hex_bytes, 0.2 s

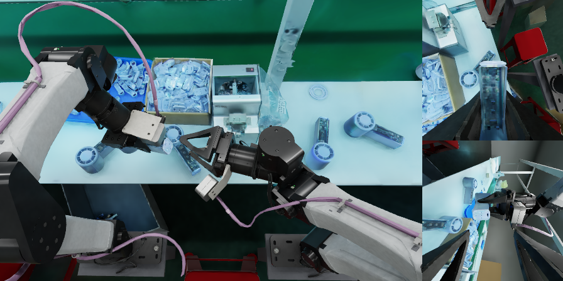R -51 503 201, -94 15 31, -15 -99 1, 70. L -155 549 232, 43 89 -16, -31 -2 -95, 29. Camera 704, -2 92 39, 100 2 0

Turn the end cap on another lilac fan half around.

8028098077FE7F98053907FE7FB8038198027C4FFF
